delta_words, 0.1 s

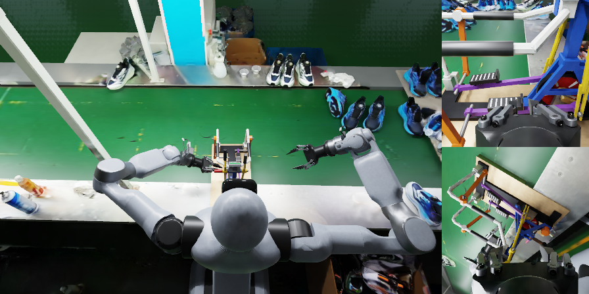R 302 977 549, -72 70 7, 32 41 -85, 65. L -11 1215 635, 87 50 -2, -1 -3 -100, 19. Camera 1330, -1 84 54, 100 1 0

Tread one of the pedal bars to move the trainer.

R right 7 down 4 away 4 tipnear 1 close 1 L right 0 close 1
